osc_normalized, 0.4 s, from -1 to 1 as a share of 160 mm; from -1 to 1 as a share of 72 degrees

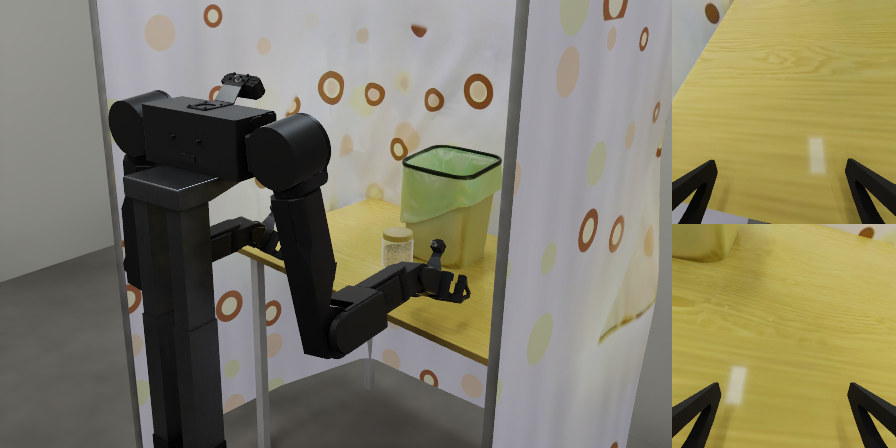R 604 -286 47, 84 -12 -53, -3 -99 17, 99. L 599 262 37, 83 8 -56, 0 -99 -13, 99. Base. Camera -906 -1082 838, 75 57 -34, 60 -80 0

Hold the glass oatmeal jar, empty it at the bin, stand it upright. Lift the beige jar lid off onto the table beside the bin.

[0.000, 0.000, 0.000, 0.000, 0.000, 0.000, -0.98, 0.000, 0.000, 0.000, 0.000, 0.000, 0.000, -0.99, 0.122, -0.011, 0.000]
